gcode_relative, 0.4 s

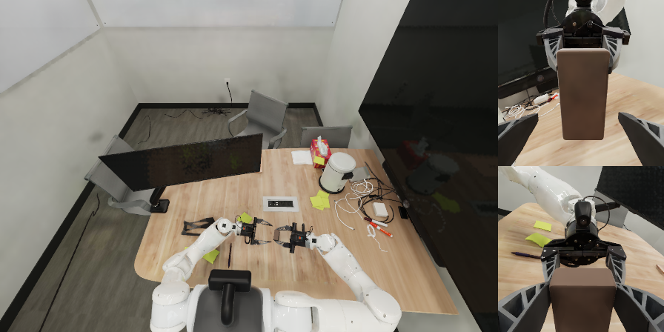R 359 -185 197, 24 90 -36, 93 -12 34, 49. L 385 -147 154, -11 -99 -4, -93 12 -35, 79. Camera -68 -68 1246, 65 4 -76, 6 -100 -1

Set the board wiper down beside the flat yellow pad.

T1 G91 G1 X0.0 Y0.0 Z0.0 A0.0 B0.0 C0.0 S6.9
T2 G91 G1 X-4.8 Y-24.0 Z2.8 A0.1 B0.1 C0.1 S79.6
